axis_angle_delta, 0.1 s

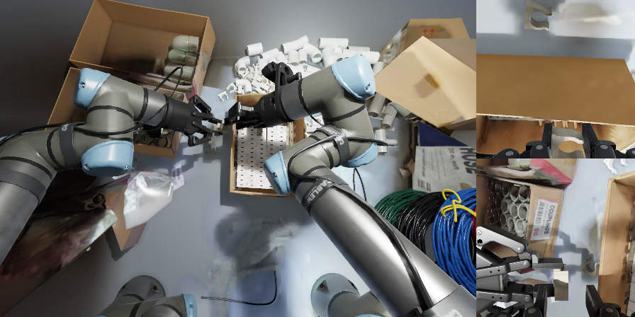R 520 10 186, 0 69 -72, -1 -72 -69, 40. L 518 58 154, 0 -69 -72, 100 0 0, 31. Camera 330 5 730, 17 -1 -99, -1 -100 1

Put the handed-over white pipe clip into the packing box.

right position: -0.1 0.3 0.3; rotation: 0.99 -0.11 -0.01 1.5; gripper: 4.0
left position: -0.1 -0.3 0.4; rotation: -0.94 0.13 -0.30 1.2; gripper: 0.0
